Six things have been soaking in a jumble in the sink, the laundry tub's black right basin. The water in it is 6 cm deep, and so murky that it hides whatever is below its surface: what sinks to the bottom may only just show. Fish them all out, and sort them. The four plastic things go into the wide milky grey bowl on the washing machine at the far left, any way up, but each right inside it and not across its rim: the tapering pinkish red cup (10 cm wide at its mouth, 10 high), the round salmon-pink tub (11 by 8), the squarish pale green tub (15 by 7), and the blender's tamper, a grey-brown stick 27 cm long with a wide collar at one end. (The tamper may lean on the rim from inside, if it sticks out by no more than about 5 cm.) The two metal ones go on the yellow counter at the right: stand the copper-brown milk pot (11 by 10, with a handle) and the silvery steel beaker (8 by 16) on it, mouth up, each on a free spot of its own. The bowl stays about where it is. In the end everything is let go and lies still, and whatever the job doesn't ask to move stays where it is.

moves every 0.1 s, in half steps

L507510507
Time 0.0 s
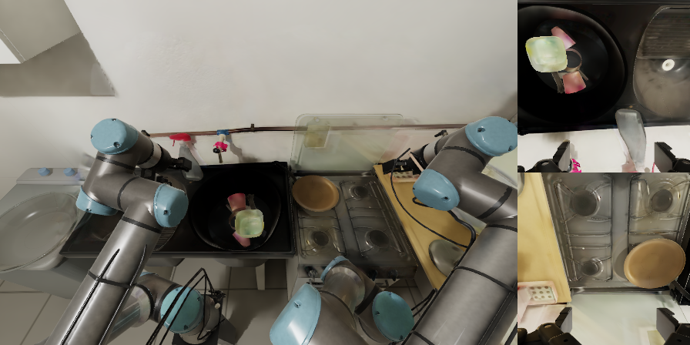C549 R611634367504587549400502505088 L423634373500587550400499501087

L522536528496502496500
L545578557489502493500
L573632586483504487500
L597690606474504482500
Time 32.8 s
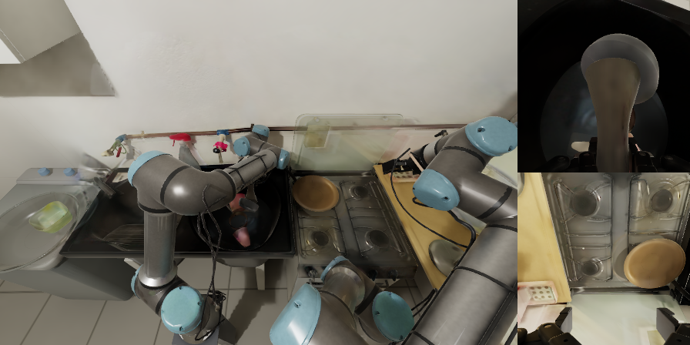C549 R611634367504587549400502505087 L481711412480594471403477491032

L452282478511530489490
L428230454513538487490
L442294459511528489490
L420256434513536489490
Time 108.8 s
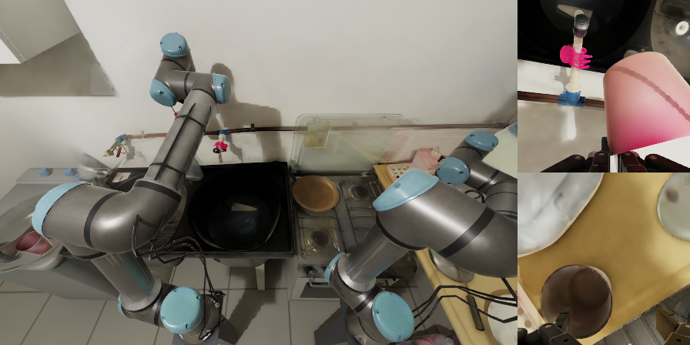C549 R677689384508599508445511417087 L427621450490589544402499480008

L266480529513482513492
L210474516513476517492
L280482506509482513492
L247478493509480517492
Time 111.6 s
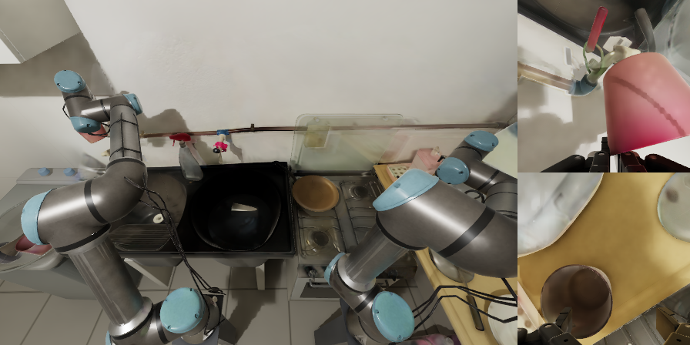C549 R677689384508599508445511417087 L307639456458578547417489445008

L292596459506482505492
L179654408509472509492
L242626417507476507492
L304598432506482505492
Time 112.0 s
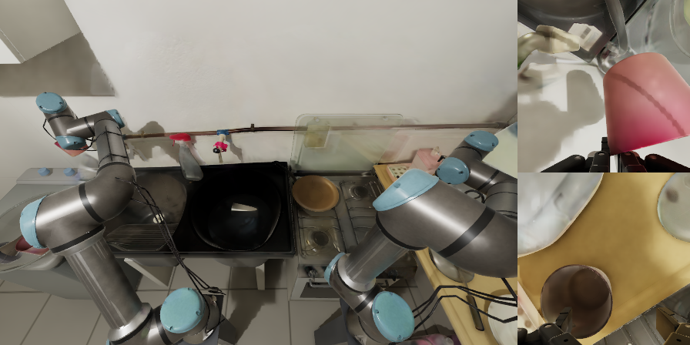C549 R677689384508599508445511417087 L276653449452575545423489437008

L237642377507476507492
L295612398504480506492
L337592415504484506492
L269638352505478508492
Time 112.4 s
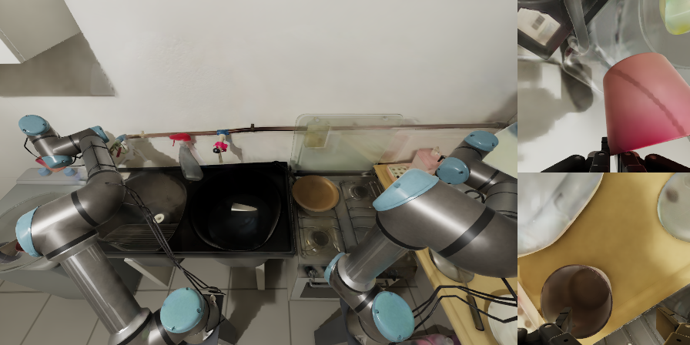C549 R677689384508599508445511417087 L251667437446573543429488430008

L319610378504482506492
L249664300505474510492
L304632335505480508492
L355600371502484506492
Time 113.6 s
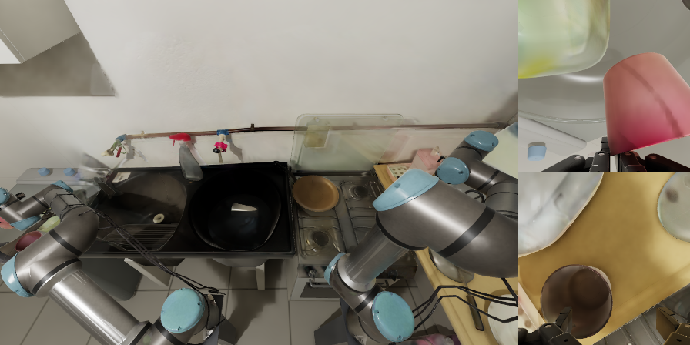C549 R677689384508599508445511417087 L196707384432566532447485416008

L477524462
L488512481
L493506491
L498502494
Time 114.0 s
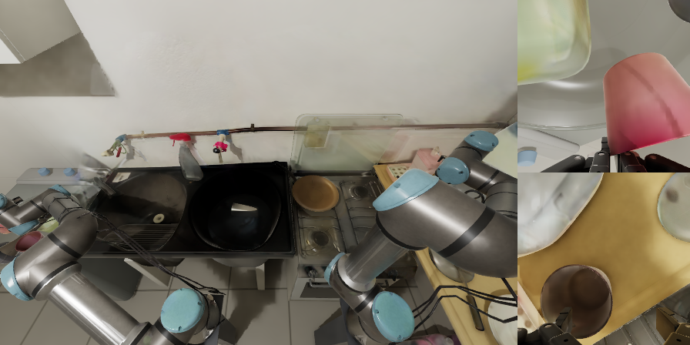C549 R677689384508599508445511417087 L194709381431566531448485416008

L498502496
hold
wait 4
L504510502
L506522502498500502492
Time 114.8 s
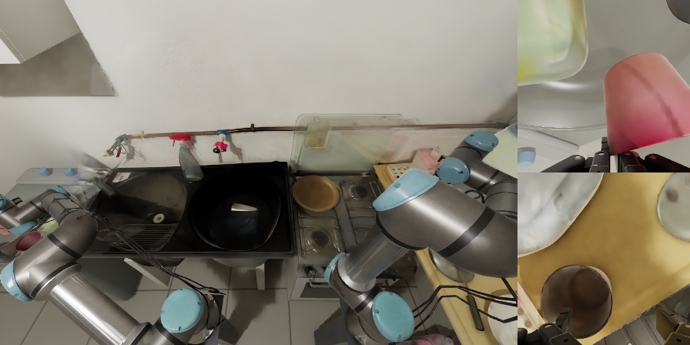C549 R677689384508599508445511417087 L193709380431566531448486416008

L508534499496500502492
L508540499
L508544499
L506548500
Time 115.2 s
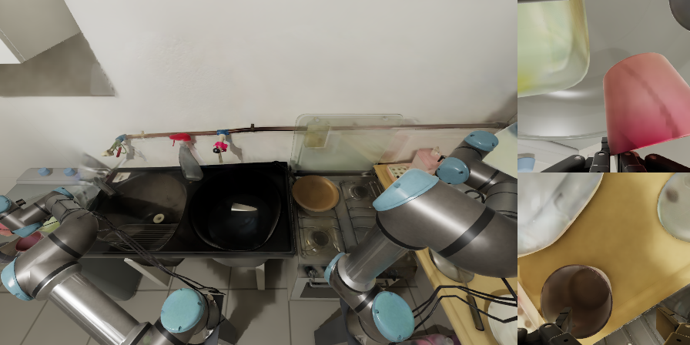C549 R677689384508599508445511417087 L194713380431565530448484416008

L504550502
L502544502
L502542502
L502538502
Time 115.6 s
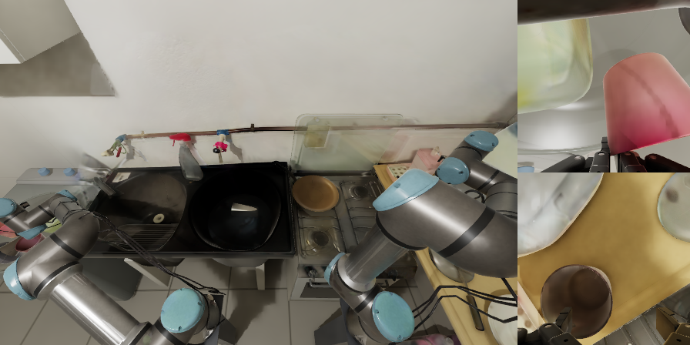C549 R677689384508599508445511417087 L194718380431565530448484416008

L502532500
L502526500
L502520500
L502516500
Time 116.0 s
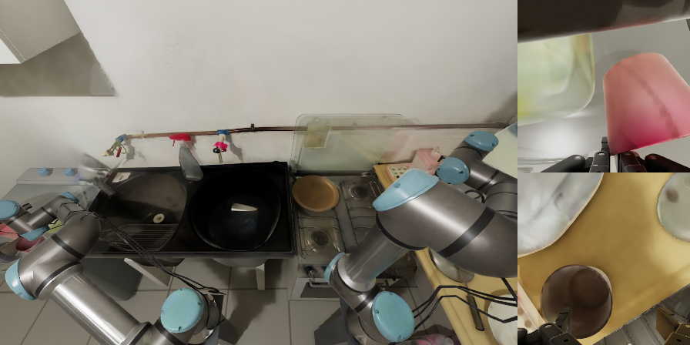C549 R677689384508599508445511417087 L194721380431565530448484416008

L502510502498502500524
L500508502498502500524
L500506502498502500524
L500504502500500500524
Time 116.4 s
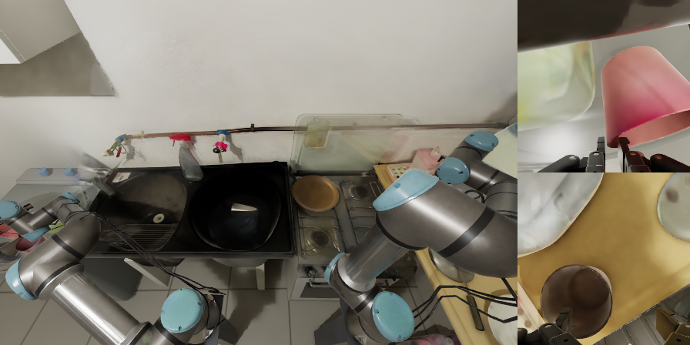C549 R677689384508599508445511417087 L194722380431565530448483417024

L500502502500500500515
hold
hold
hold
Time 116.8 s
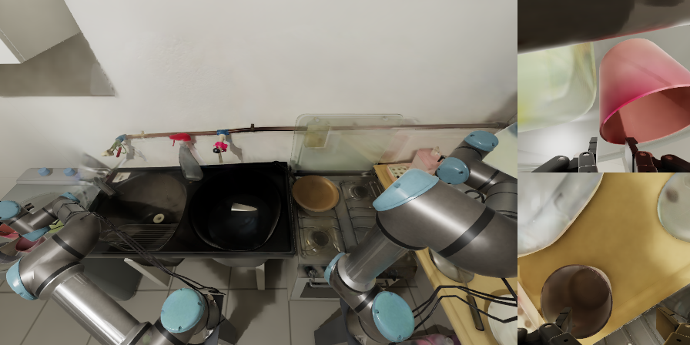C549 R677689384508599508445511417087 L195723380431565530448483417032

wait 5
L510490495
L517482491
L525476488
L529464488
L533462485
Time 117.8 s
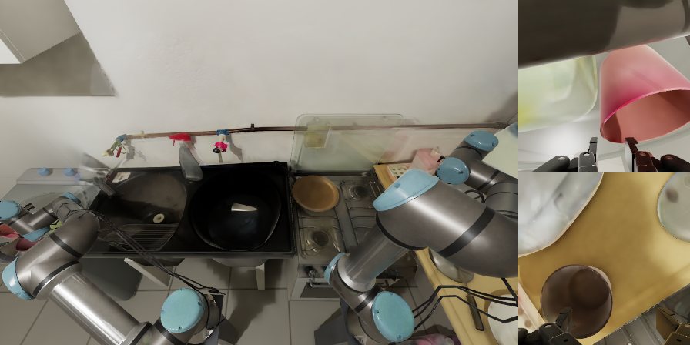C549 R677689384508599508445511417087 L197721379431566530448483417032

L525470490
L517464493500500500540
L510460495500500500540
L506452498500500500540
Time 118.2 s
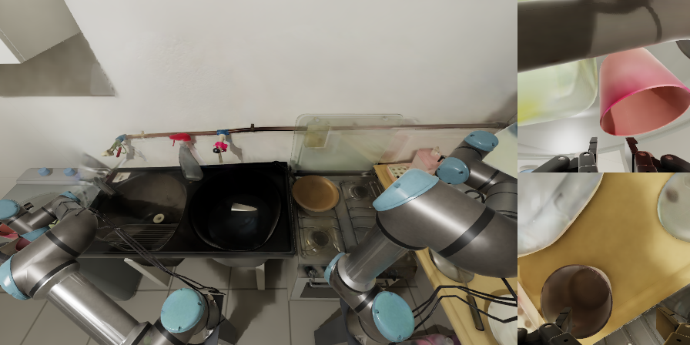C549 R677689384508599508445511417087 L199717378431566530448483416038

L504448500500500500540
L502446500500500500540
L502458500500500500529
L500468500500500500516
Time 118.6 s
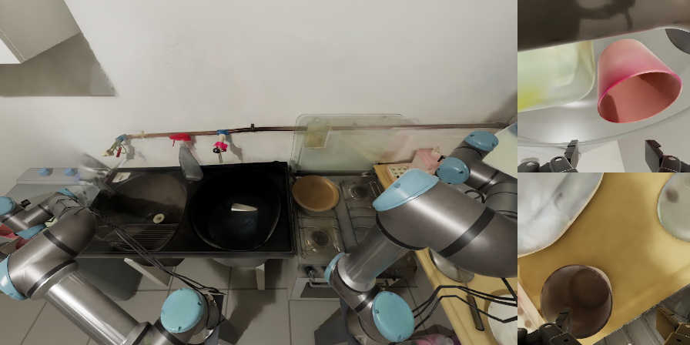C549 R677689384508599508445511417087 L200713378431566530448483416076

L500478500500500502516
L500484500500500502507
L500488500
L500490500
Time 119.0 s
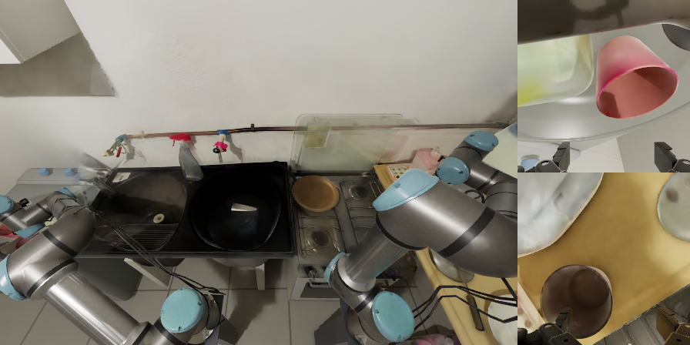C549 R677689384508599508445511417087 L200711378431566530448483416087

L500494500
L500496500
hold
hold
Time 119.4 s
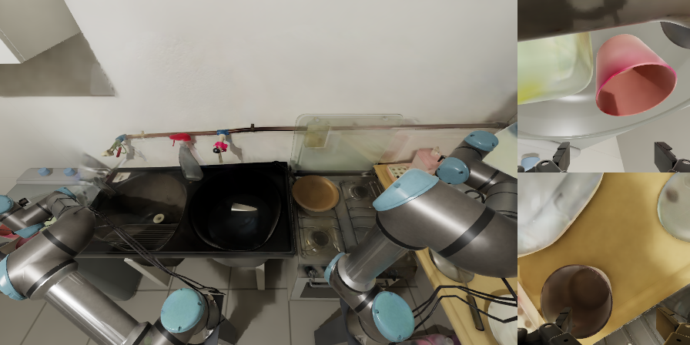C549 R677689384508599508445511417087 L200710378430565530448483416087

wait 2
R495500506
R478502524500498498500
R452508550500496498500
R418512581502494496500
R381518612502490494500
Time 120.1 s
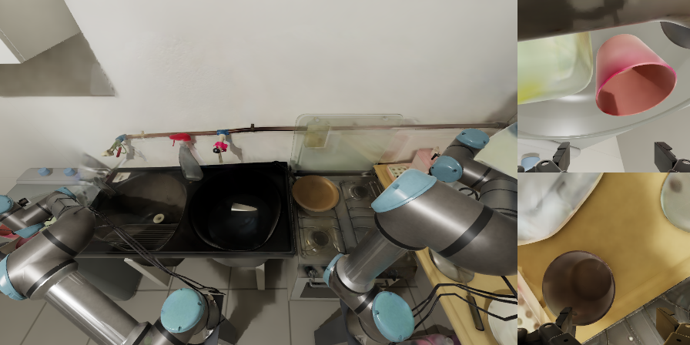C549 R672690389509599508446511416087 L200710378430565530448483416087

R337524640503488492500
R292528659503486492500
R328524626503488494500
R292528631505486494500
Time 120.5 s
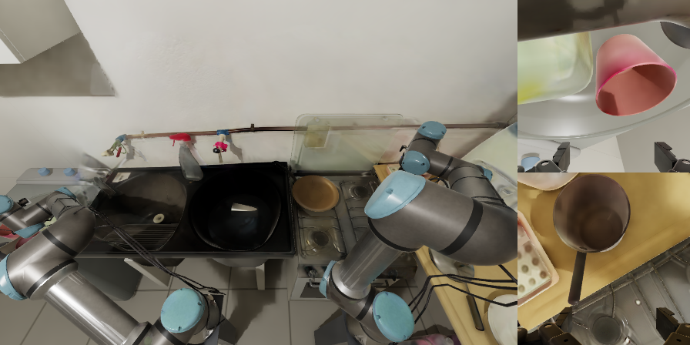C549 R651693406511599510451514414087 L200710378430565530448483416087

R254530633507486493500
R296526603505488494500
R246530607507486493500
R307522574506490496500
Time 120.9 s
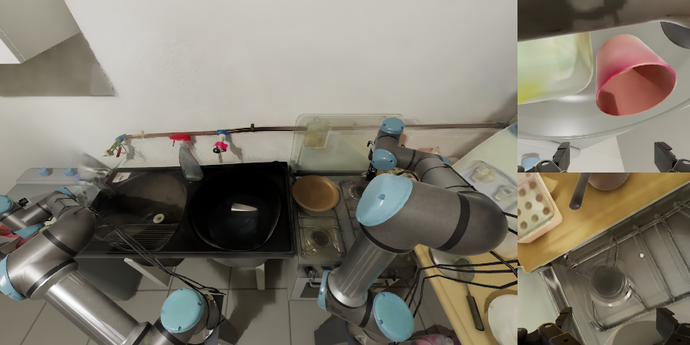C549 R628696418513598512456517412087 L200710378430565530448483416087

R251528577508488495500
R308522554508490497500
R243528551510488497500
R300522536508490497500
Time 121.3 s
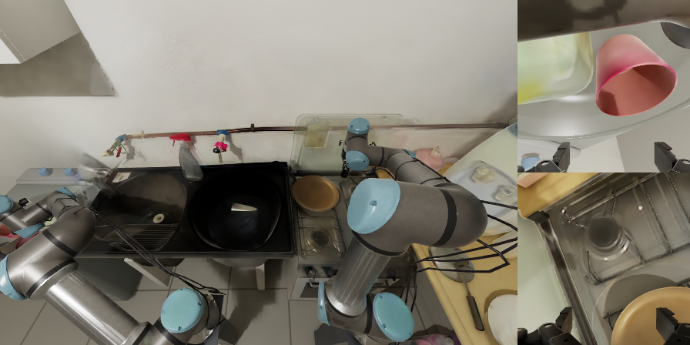C549 R598700427514598516461521410087 L200710378430565530448483416087

R233528528512486497500
R293522517508490497500
R229528502512486499500
R291522497510490499500
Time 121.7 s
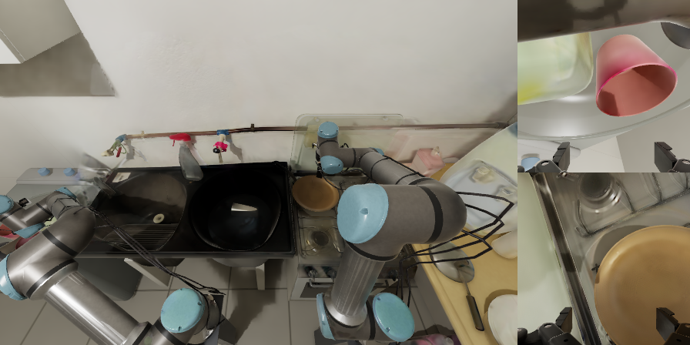C549 R574702430514597520465524410087 L200710378430565530448483416087

R231528478512488501500
R294522479510490501500
R239528455512488503500
R300522460510490503500
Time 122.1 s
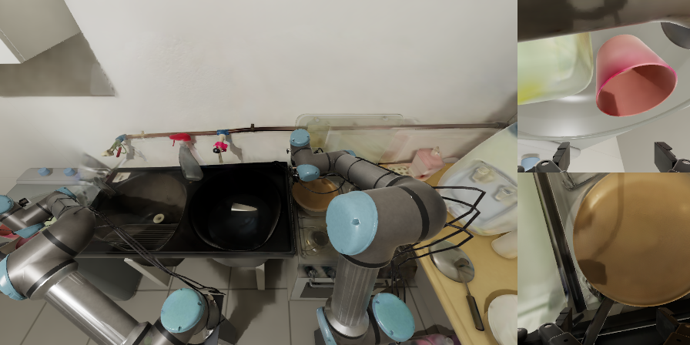C549 R545705428513596525469528409087 L200710378430565530448483416087

R252528434512488505500
R221532406513486507500
R273526418510488505500
R255528396511488507500
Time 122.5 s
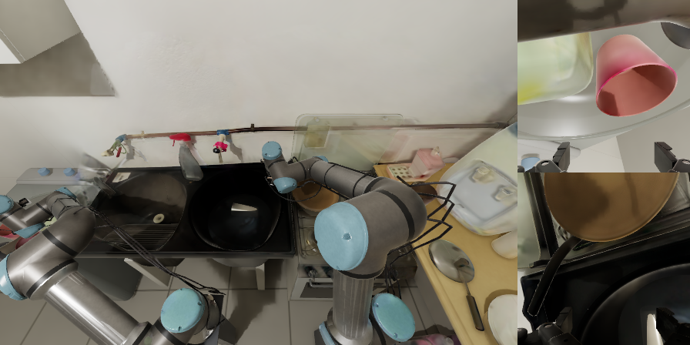C549 R512709418509595531474532409087 L200710378430565530448483416087

R259528379511488507500
R311522401508490505500
R314522391509490507500
R333520393509490507500
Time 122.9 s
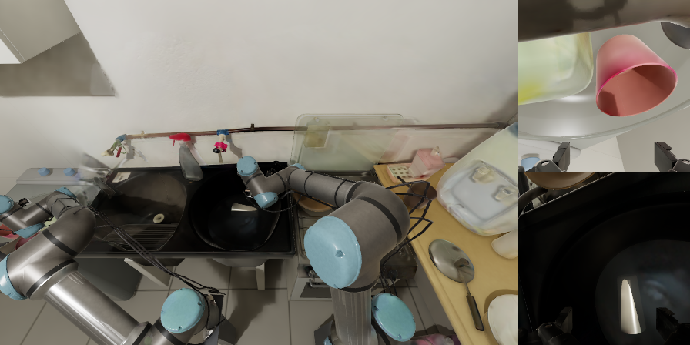C549 R487712406505594535477535409087 L200710378430565530448483416087

R351518398509492507500
R383514415506492505500
R421510442504496504500
R453506466
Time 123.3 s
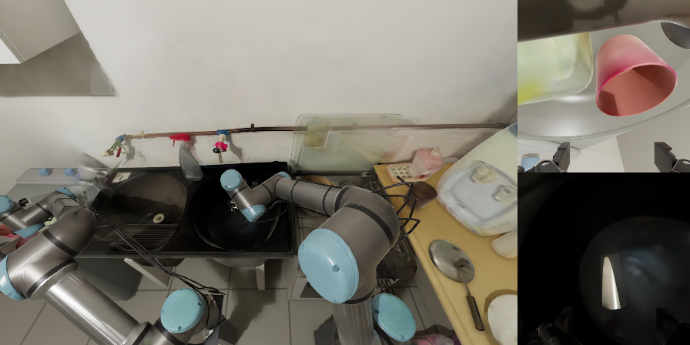C549 R472714395501593538479537410087 L200710378430565530448483416087

R476504482
R489502493
R494502497
R498500500
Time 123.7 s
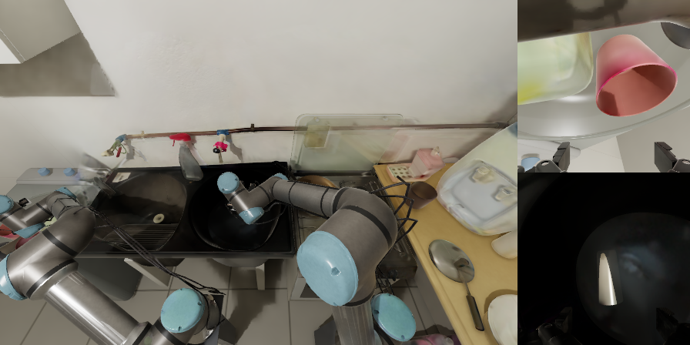C549 R470714394501593538479537410087 L200710378430565530448483416087

hold
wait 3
R497510510498500498500
R483538532495500492500
R463580561491500487500
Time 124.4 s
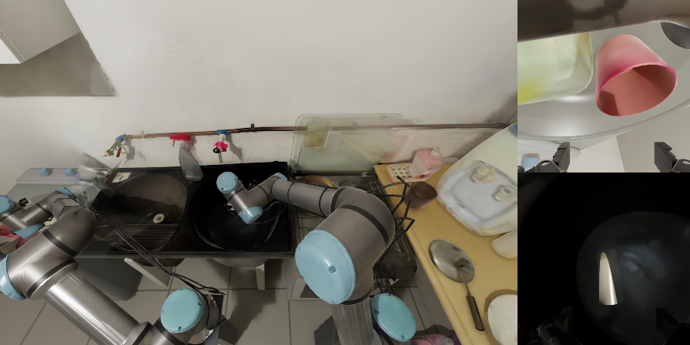C549 R470715394501593538479537410087 L200710378430565530448483416087

R443632591486500477500
R431684612482500471500
R428730620477500466500
R445690591482500471500
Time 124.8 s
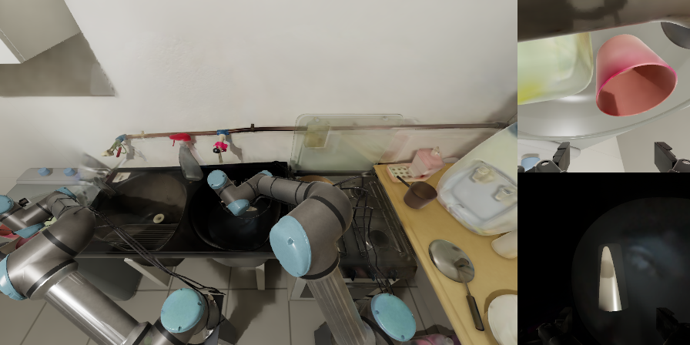C549 R462734408512594531483533407087 L200710378430565530448483416087

R453708582482500471500
R463710567482500471500
R473706556484498473500
R481674542486498477500
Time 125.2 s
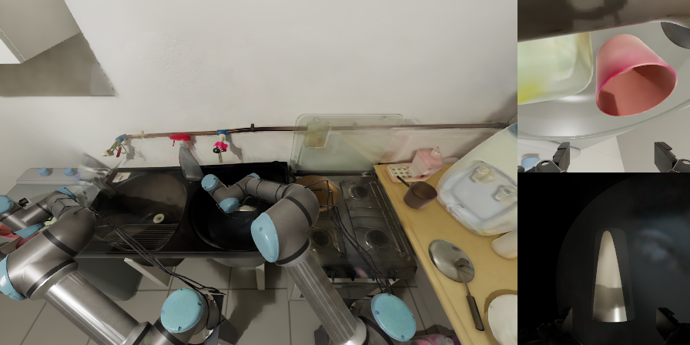C549 R457759417523594524486528405087 L200710378430565530448483416087

R490624525491498485500
R495576512493500491500
R498540504
R498520500
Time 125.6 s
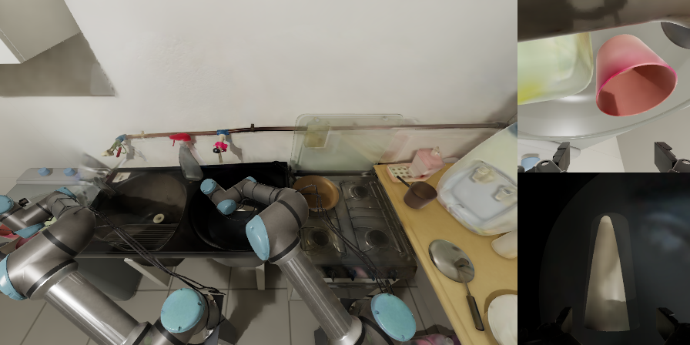C549 R456770419528594521488525404087 L200710378430565530448483416087

R500510498
R500506498
hold
hold
